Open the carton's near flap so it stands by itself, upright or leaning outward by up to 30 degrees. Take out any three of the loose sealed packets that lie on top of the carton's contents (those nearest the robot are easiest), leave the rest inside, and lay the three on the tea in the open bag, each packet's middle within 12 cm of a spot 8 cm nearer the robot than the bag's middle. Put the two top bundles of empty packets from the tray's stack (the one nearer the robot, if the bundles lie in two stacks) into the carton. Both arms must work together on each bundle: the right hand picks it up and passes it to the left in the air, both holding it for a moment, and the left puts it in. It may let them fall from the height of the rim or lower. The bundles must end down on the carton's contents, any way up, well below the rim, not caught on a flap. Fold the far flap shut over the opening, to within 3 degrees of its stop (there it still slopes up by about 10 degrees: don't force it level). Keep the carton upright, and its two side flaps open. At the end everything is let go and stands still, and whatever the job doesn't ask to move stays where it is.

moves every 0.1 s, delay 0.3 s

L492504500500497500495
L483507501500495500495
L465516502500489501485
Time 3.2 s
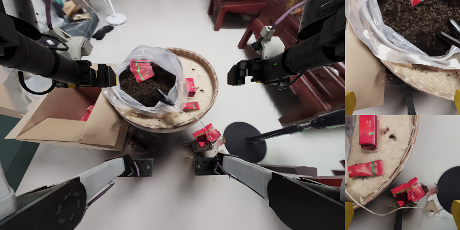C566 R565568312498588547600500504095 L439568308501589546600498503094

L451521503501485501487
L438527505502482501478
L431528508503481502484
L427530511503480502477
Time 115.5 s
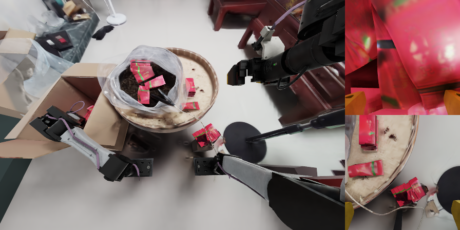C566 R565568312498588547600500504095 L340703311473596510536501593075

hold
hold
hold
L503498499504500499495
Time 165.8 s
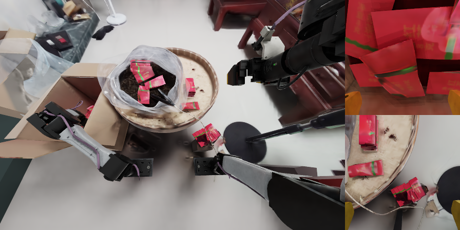C566 R565568312498588547600500504095 L363698304508599493500507600083

L501502499
L501502499
L501502498
L504505497500496498500
L507508495501492497500
L510510494502488496496
L513513492502486495500
L516515490502484493500
L516515490503483493500
L514514492502487494500
L514512493501492495500
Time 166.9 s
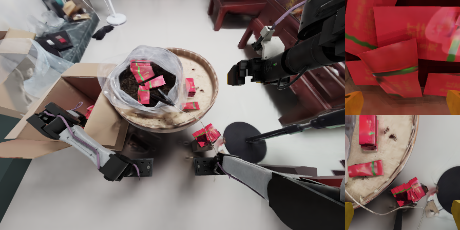C566 R565568312498588547600500504095 L363699304510599495491506599080

L511516496501495496500
L511522496500497496500
L512526495500498496500
L510525496500498496500
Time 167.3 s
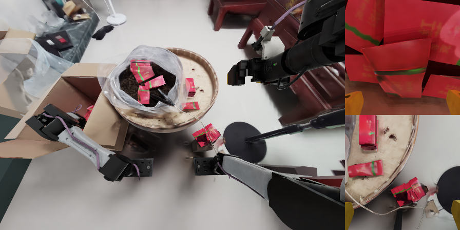C566 R565568312498588547600500504095 L364701303512599498481504598080

L507519498501498497500
L503512500
L502511500
L504512499
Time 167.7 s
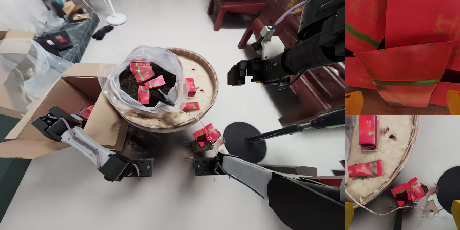C566 R565568312498588547600500504095 L367707302515599497480506598080

L505515498
L507516497
L507514497
L507512497
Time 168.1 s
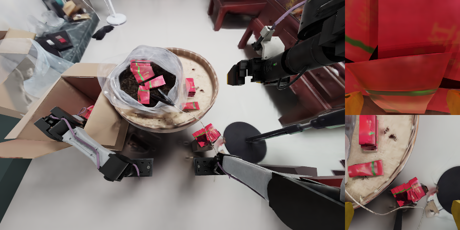C566 R565568312498588547600500504095 L366709302514599498480504598080

L507511497
L507511497
L507511497
L507510497
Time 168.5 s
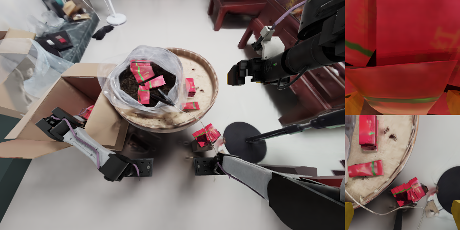C566 R565568312498588547600500504095 L366710302514599499480504598080

L508509497
L507508497
L507507497
L507507497
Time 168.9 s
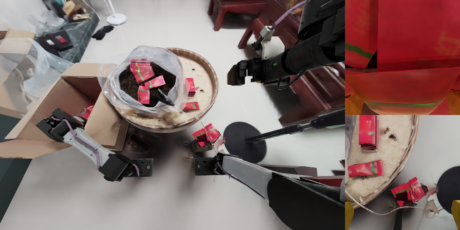C566 R565568312498588547600500504095 L365711302515599500479503598080

L507506496
L507506497
L507503496498500499495
L507500496498500499495
L507500496498501499491
L507500494497501498491
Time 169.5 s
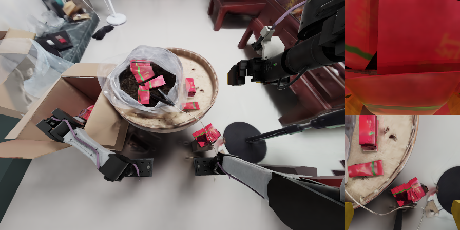C566 R565568312498588547600500504095 L365711302515599500478503598079

L508499493497501498491
L509499492496501498491
L509499492496501498491
L505498495497500498491
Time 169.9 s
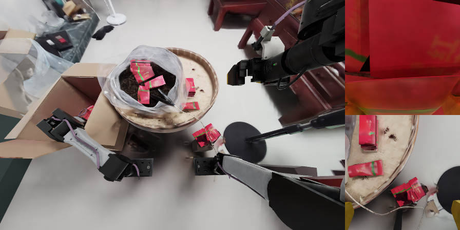C566 R565568312498588547600500504095 L365711303514599502478501598067

L502496497498500499491
L501496499499500499491
L500496500500500500491
L499497501500500500491
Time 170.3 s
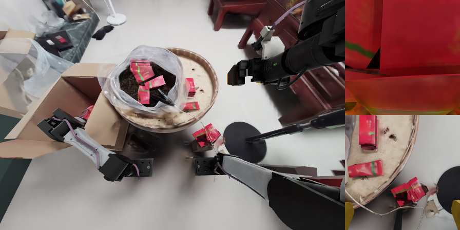C566 R565568312498588547600500504095 L367712301516599499478504597054

L498497502500500500495
L497496502501500501495
L496497503501500501495
L496497503501500501506
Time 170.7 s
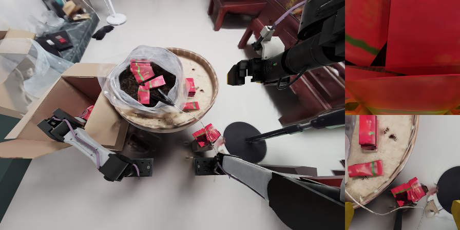C566 R565568312498588547600500504095 L368712300517599498478506597051

L496497503
L496497503
L496497503
L496497503
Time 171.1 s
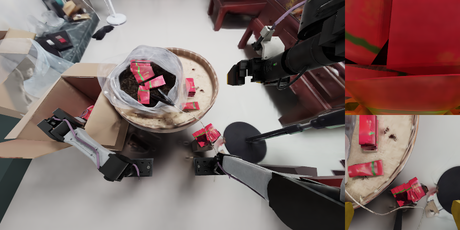C566 R565568312498588547600500504095 L368712300517598498478506597051

L496497503
L496497503
L497498502
L498498502
L499498501
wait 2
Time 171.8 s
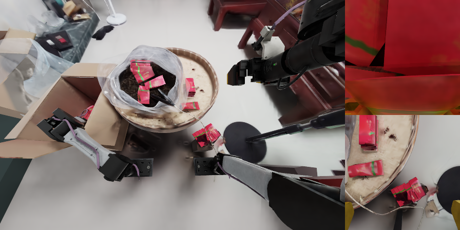C566 R565568312498588547600500504095 L367712301516599498478505597051

L494491499
L488484497
L484472498501503502500
L482462499501505505500
L480445498501509508500
L482434496500513510500
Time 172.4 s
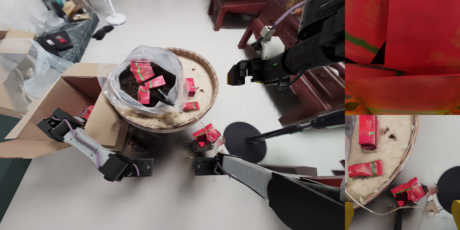C566 R565568312498588547600500504095 L367710301517599498479506598051

L484425495499516511500
L485421495499518512500
L491420495499520511500
L496422495498521509500
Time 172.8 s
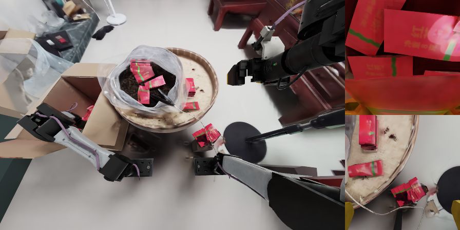C566 R565568312498588547600500504095 L361692303508600500486501599051

L501423495498522507500
L505424495497522506500
L509424495497522505500
L510424496496522505500
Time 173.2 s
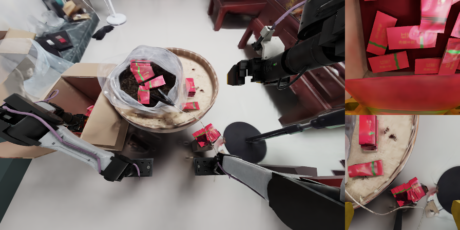C566 R565568312498588547600500504095 L356663304495600503503497600051

L516426500497523505500
L521426505498524506500
L538435511499525505500
L551443516499525505500
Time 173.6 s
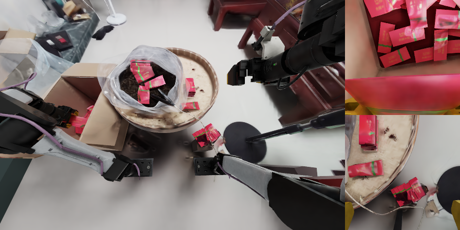C566 R565568312498588547600500504095 L357636304488599505522497597051

R496505506499500500500 L564456521499524504500
R492510513498500501500 L572469521498523502500
R484521527496500501495 L573476520498522501500
R479532540494501502495 L570477520498521501500
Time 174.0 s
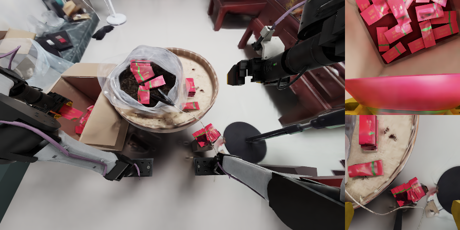C566 R565568312498588547600500504095 L370613309483598511545498589051

R474541551492502503492 L567478523498520502500
R472544557492503503495 L567479527499519502500
R470544560493504503493 L564486536498519501500
R469539562494504502495 L560489544498518501500
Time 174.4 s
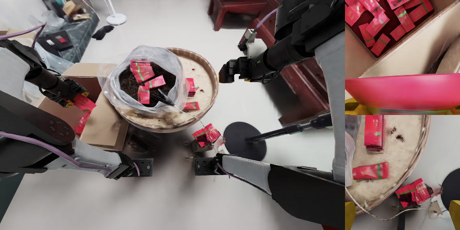C566 R559574320494591542600503507089 L396601316485598516567498574051

R470533561496504502493 L552497554497516500500
R471532559496504502495 L547511559494515499500
R474530549496503502494 L538522556492513498500
R476529543495503502500 L533524551492511498500
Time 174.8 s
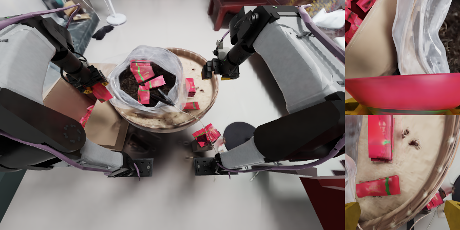C566 R549591338491595529600507507080 L420593327488597520584499555051

R480524533496502502500 L526523541493509499500
R483520526495502502500 L523523535494508498500
R487516515495502501500 L517531524492506498500
R489513510495502501500 L513538519491505497500
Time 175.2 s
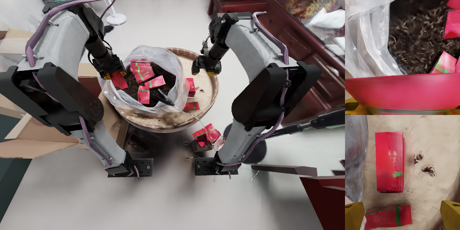C566 R541601355490596526599509505074 L435596346493598517592500540051

R492510502495501501500 L507544510490503497500
R495507498496501501500 L503547506491502497500
R497506496496501501500 L501541504493501497500
R497505496496500501500 L501538504495501498500
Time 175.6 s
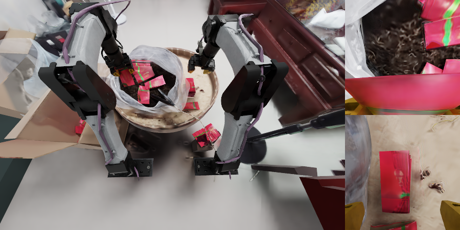C566 R538606362490596525599510504074 L441602353495599512594501535051

R497505496497500501500 L500531507497501498500
R497505497497500501500 L499525507
R497505498 L499520508
R498505498 L499519507
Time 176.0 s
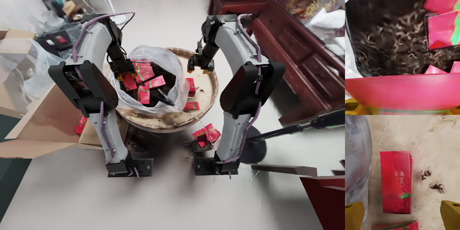C566 R538606362489597524599510503074 L441609353496600505594501534051

R498503499 L500519506
L500519506
R499498500 L500517504
L500512502
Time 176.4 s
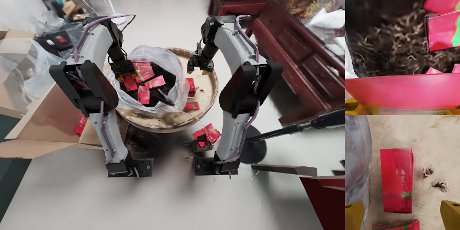C566 R537607362489597521599511503074 L442611353497600506594501534051

L500505500
hold
hold
hold
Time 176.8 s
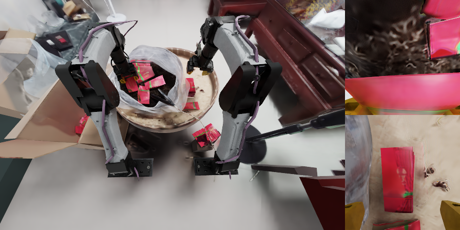C566 R537608362488597521599511503074 L442615354498600504594501533051

L500498499
L500498499
L500498499
L500498500
L500498500
L500498500
L500498501
L500498501
L500498501
L499498501
L499498501
L500498501
L500498501
R496513504498500498500 L500506501
R492527507496500496500 L499514501
R492530507495500495500 L500516500
R492540506492500494495 L499518500
